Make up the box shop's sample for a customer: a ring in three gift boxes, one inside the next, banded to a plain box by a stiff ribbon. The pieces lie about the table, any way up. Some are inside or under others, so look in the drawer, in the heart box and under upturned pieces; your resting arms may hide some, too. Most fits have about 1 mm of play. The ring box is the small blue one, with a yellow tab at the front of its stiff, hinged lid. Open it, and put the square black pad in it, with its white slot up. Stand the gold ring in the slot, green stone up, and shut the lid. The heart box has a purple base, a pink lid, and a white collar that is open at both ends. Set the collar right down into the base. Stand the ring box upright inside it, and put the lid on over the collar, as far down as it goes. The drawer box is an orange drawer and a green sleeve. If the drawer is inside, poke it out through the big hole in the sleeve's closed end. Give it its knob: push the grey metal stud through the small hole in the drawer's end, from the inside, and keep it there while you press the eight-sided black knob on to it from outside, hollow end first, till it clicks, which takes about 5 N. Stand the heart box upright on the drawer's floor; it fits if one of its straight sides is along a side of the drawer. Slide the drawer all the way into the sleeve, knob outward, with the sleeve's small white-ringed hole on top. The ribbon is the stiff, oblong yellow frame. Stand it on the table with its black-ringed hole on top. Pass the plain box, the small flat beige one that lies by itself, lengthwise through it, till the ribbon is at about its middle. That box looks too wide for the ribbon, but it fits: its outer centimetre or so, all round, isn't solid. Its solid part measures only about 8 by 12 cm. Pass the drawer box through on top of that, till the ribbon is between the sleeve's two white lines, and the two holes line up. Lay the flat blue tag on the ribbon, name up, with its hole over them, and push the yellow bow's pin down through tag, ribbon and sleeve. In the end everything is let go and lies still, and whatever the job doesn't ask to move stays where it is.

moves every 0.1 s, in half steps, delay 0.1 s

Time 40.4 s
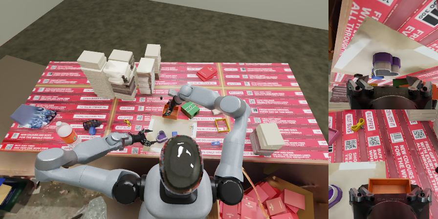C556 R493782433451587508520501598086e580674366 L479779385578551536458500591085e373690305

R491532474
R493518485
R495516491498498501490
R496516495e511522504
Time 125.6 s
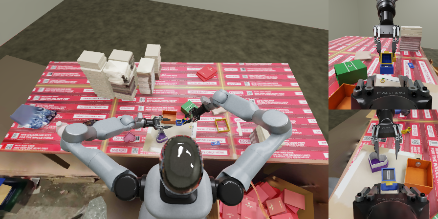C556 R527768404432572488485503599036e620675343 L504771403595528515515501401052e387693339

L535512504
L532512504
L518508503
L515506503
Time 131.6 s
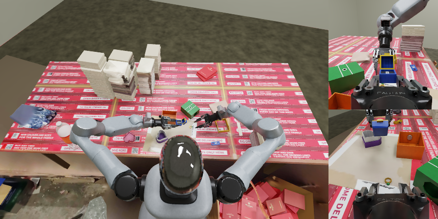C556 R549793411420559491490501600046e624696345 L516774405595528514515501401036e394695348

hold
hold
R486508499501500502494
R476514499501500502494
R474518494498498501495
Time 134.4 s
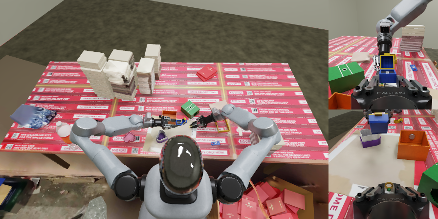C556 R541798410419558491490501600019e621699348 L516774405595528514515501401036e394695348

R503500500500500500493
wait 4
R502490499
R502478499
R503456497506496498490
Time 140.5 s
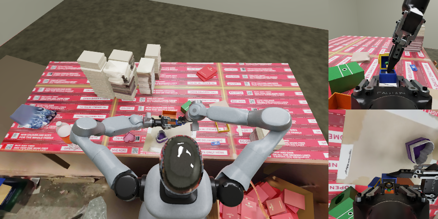C556 R520768405476591533403479486019e614665343 L516774405595528514515501401036e394695348

R498504501
R500504503
R498502504
R498502504
R498500501
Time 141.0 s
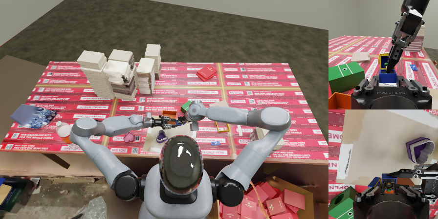C556 R520768405476591533403479486019e614665344 L516774405595528514515501401036e394695348

R498502501
hold
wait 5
R500500500504502499490
R500502500508502501490
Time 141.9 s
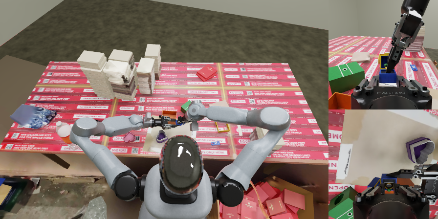C556 R520769406476591533403479486019e613665344 L516774406595528515515501401036e394695348

R499504496511502501490
R499506496510502502490
R500504494 L502500496
R502502496 L502498496
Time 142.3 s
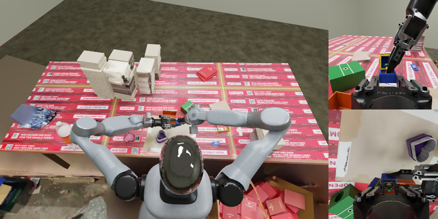C556 R520769406476588540403480486019e614665344 L516775406595528515515501401036e394695348

hold
hold
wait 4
R502502499499500498514
R502502499499500498505
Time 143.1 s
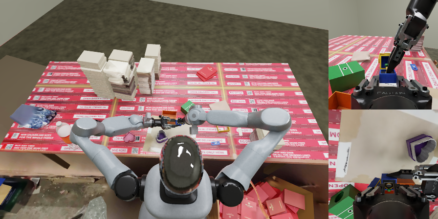C556 R520769405475588540403480486020e614666344 L516775405595528515515501401036e394695348

hold
L500498506
L500498506
L500498506
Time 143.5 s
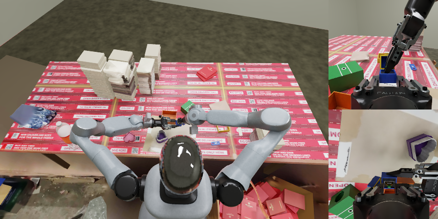C556 R520769406476588540403480486024e615665343 L516775405595528514514500401036e394695348

L500498506
L500498506
L501498504
L500498503
L500498503
L500498503
L500498503
L500498503
L500498503
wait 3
R502492493
R505482488
R513460478501498502500
R519442473503496503500 L496506501
R527450485510488502500 L496510498
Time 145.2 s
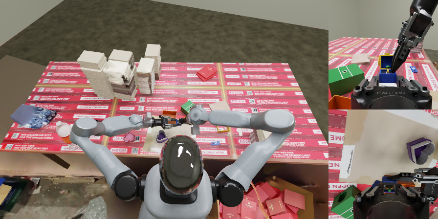C556 R522765402476589539403480485024e617664340 L517773405595527514515501401036e394695348

R530470495514478501500 L496512498
R536496499515472503500 L495512497
R535506504517468504500 L496510495
R535514504517468504500 L496510495
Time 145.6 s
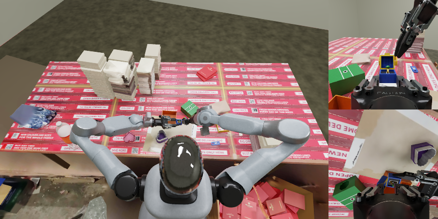C556 R528760401468585542408482466024e628668329 L517773406595527515515501401036e394695348

R535516507517470504500 L496510495
R526514506517468504500 L498510494
R523514509517468504500 L498510494
R522512510515468505500e518516469 L496510495
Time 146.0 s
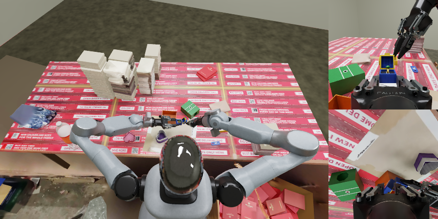C556 R534764402453578543422487439023e637677319 L517773406595527515515501401036e394695348

R520510512514468507500e512508477 L496510495
R517506514512468508500 L495510494
R514504514512468511500 L495508494
R512506514510468512500 L485496479498506501490
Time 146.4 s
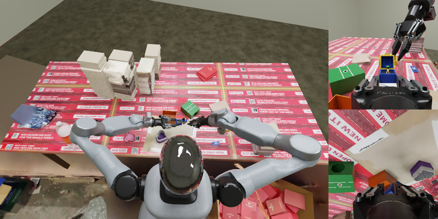C556 R535766403441572536439489422023e639679316 L517773406595527515515501401036e394695348

R513508515509470511500 L474484467498510501490
R512506514507482505500 L479492476498506501490
R508506512507480505500 L495510491
R499504508511468509500 L505520496
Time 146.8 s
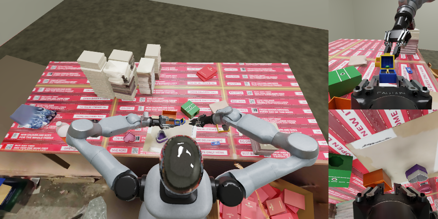C556 R536767404430566527456490411023e638681318 L514769403596526511511501401036e392694345

R505508515509470508500 L510526505498496501490
R507506515506476508500 L512526511498494501490
R503502513507480505500 L511526507
R505502512505488503500 L508520506498498504490
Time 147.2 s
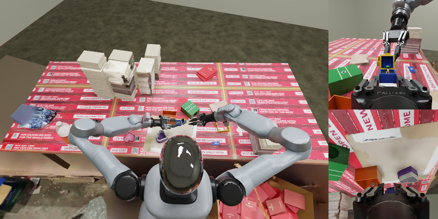C556 R536769405422561515476493403023e635682325 L516772404596526513514501401036e393695347

R498502510508480506500 L501516502
R498504510511468509500 L499512496
R499508514511464509500 L498510494
R500508518511466509500 L498512494
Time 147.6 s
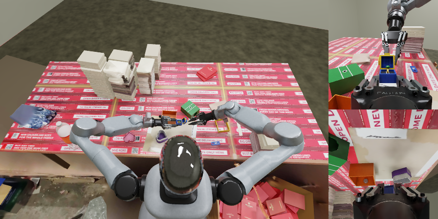C556 R534770405416555500498498400023e631684333 L517773405595527515515501401036e394695348

R500508516508476506500 L498512494
R500504516507484505500 L498510494
R501498510505492503500 L498510494
R501498507 L497512497
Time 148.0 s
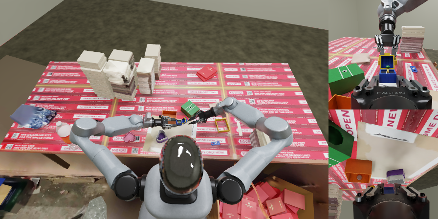C556 R534771407415552491511501401023e626687341 L517773405595527515515501401036e394695348

R503496503 L497512497
R503496503 L496512495
R503496503 L498510494
R503496503 L498510494
R503496503 L498512494
R503496503 L498512494
R501496502 L498510494
L498510494
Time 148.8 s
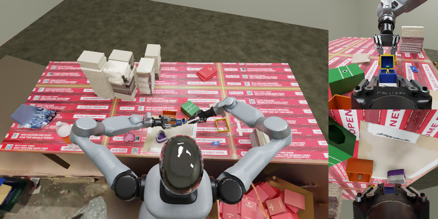C556 R534771407415552491511502401023e626687341 L517773405595527515515501401036e394695348

L498512494
L497512497
L497512497
R494490500500498500493 L496512495
R489482499500498500493 L498510494
R483474499502500499487 L498510494
R479472497503500497489 L498510494
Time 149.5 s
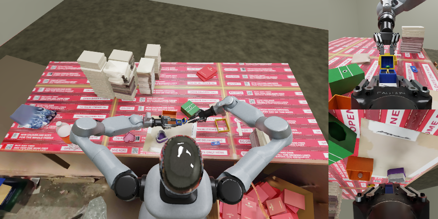C556 R532768407415552492512503401014e626686341 L517773405595527515515501401036e394695348

R480472496502498490491 L498512494
R483472496503498482494 L498512494
R478472495503498476500 L497508497
R474474494505498475500 L497508497
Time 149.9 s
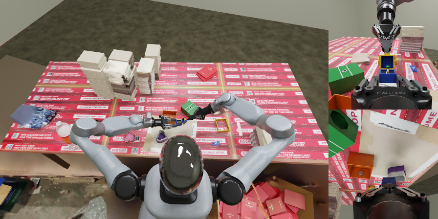C556 R530764407420560492512503401000e625680340 L517773405595527514515501401036e394695348

R469480492505498472500 L499508496
R468484490505498472500 L499508496
R465490490504498473500 L499508496
R469498492503498476500 L499508496
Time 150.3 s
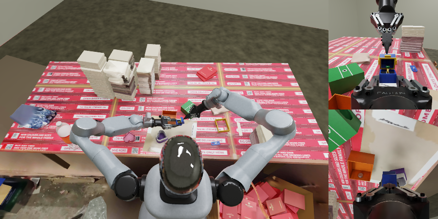C556 R524760406434575495512504401000e620670341 L517773405595527514515501401036e394695348

R478502493503498482500 L499508496
R485504495501500486500 L500506497
R486508496501500486500 L499504498
R485508495502498487500
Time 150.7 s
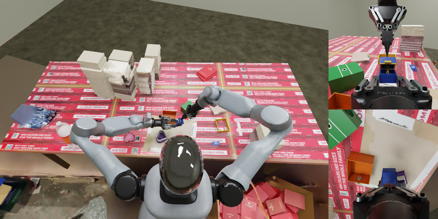C556 R520760406444582496513504401000e614664343 L516774405595528514515501401036e394695348

R485506495502498487500
R492504497501500492500
R492506497501500492500
R490510498501500492500
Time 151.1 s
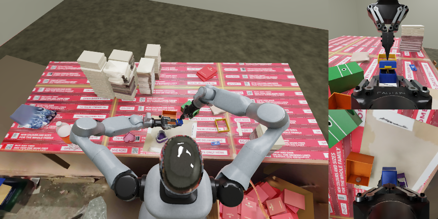C556 R518761405450586497513504401000e610661345 L516774405595528514515501401036e394695348

R492508497
R497504497
hold
hold
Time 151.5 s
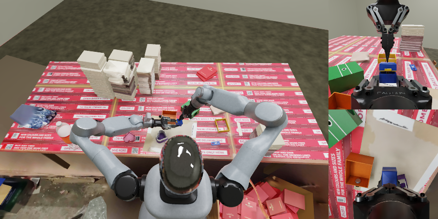C556 R517762405452588497514504401000e608660346 L516774405595528514514501401036e394695348

R504496499500500500540
R508490501500500500540
R515490503500500500540
R522492505500500500524
R524494506500502500512
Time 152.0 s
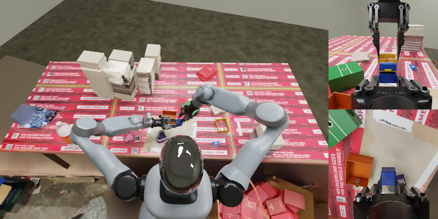C556 R519761405452588497514504401044e609660345 L516774405595528514515501401036e394695348

R522494507500502500505
R515498505
R510500505
R500510500
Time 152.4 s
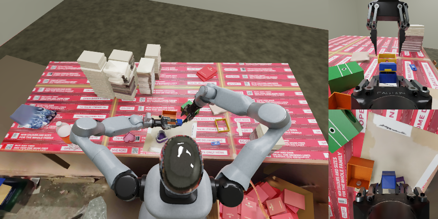C556 R522760405452588497514504401052e610660344 L516774405595528514515501401036e394695348

R494518500
R493518498
R492516497
R493516498
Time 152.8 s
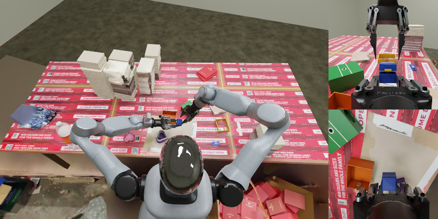C556 R521763406452588497513504401052e610661345 L516774405595528514515501401036e394695348

R492516497
R493514498
R492514497
R492514497
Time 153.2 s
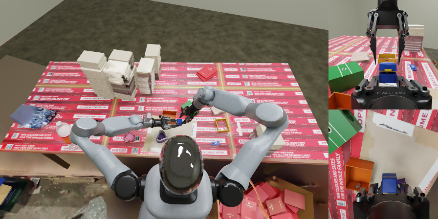C556 R520765406452588497513504401052e609662346 L516774405595528514515501401036e394695348

R492512497
R496506498
hold
hold
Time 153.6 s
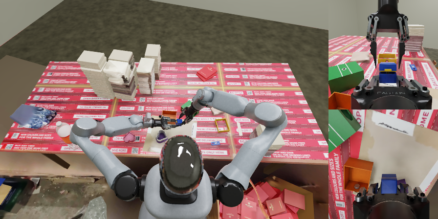C556 R519767405452588497513504401052e609662346 L516774405595528514515501401036e394695348

hold
R497500500500500500460
R497500500500500500460
R498502501500500500460
R500500500500500500465
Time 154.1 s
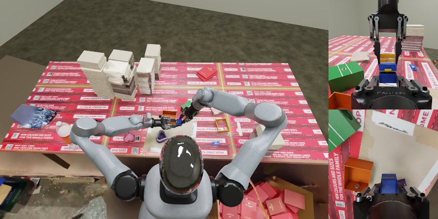C556 R519767405452588497513504401036e609662346 L516774405595528514515501401036e394695348

R500500500500500500465
R500500500500500500465
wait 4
L502500499500500500514
L502500499500500500512
L500500500500500500510
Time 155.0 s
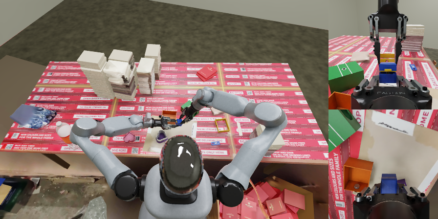C556 R519767405452588497513504401036e609662346 L516774405595528514514500401044e394695348

hold
hold
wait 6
L485494497
L471490496
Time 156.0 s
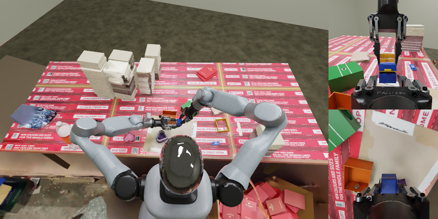C556 R519767405452588497513504401036e609662347 L516774405595528514514500401046e394695347

R488502495500496497490 L448488494501500502500
R478506490500494497490 L434488490501502507500
R475504490500492497490 L435490492502502509500
R462510483500488494490 L444492493503506513500
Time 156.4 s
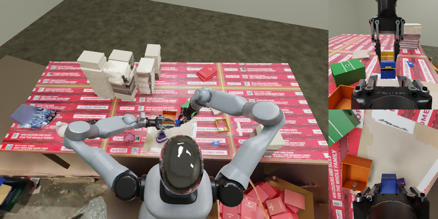C556 R517767404454589496516504401036e606662348 L505772403594530513513502401046e388693341

R442512476503482492490 L441502490504508520500
R432514469503480492490 L439498497507506520500
R435514466502480490490 L441500492505508522500
R436516468502480490490 L444502490504508523500
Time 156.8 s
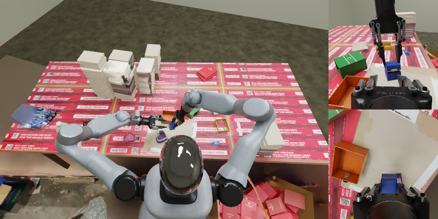C556 R505770399460591492528504404036e597660353 L493771402590543509507507400046e384688334

R434514472502482490490 L445500494505508522500
R457510484502488493490 L464502494505506515500
R464514486502490496490 L456502495504506517500
R466522487502490496490 L437504491506510526500
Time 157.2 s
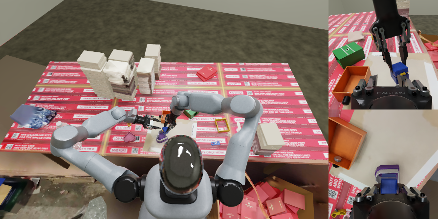C556 R494773393466593489539503408036e585659358 L483771401583555506500511401046e382684329

R466522484502490496490 L446500496505508522500
R483518496 L445502494505506522500
R496516501e510528512 L431506490506510529500
R500514503e518530511 L447498493505508522500e499476483
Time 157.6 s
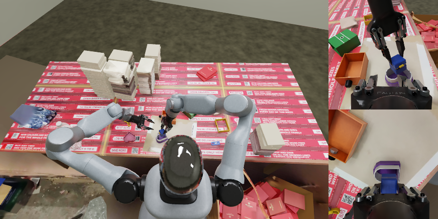C556 R490777391469594488544503410036e580661360 L471771399572569503491514401046e381680325

R499506498 L448500494505508522500
L434506488506510526500
L447500493505508522500
L447502490505508522500
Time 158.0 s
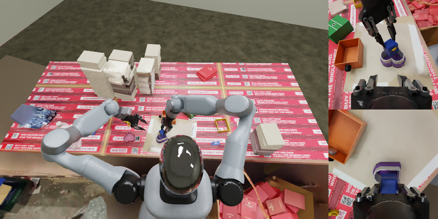C556 R490778391469594488543503410036e582664361 L459771398560580502482516403046e381676321

Re514520504 L436504489508510528500
Re515522505 L449500493505508522500
L450502490505508522500
L434504488505510527500
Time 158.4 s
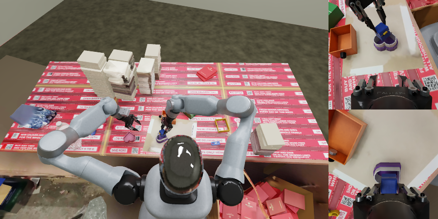C556 R490778391469594488543503410036e584667362 L447771397545589503472517405046e380674317

L448500492504508520500e501482486
L447502493505508522500
Re511516504 L436504489508512528500
Re511518504 L450502490505510522500
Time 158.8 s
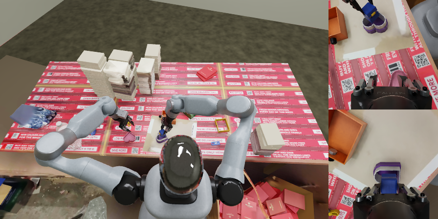C556 R490778391469594489543503410036e584667362 L433770396526596505461515409046e380671314

L448502489505508522500
L434504488505510527500
L451502489504508520500
L448502489505508522500
